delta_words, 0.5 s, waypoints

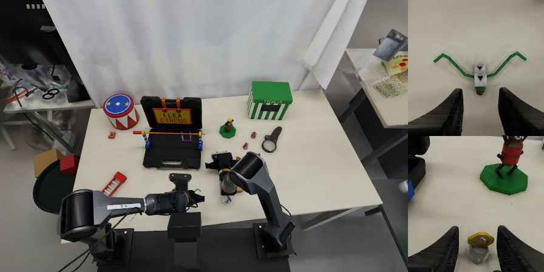R 87 915 485, -3 42 90, 99 -9 8, 35. L -79 850 263, 0 93 36, 100 1 -3, 34. Camera 950, 0 84 54, 100 0 0

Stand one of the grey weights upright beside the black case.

R left 3 away 2 tipaway 0 close 8 L right 0 tipaway 0 open 1
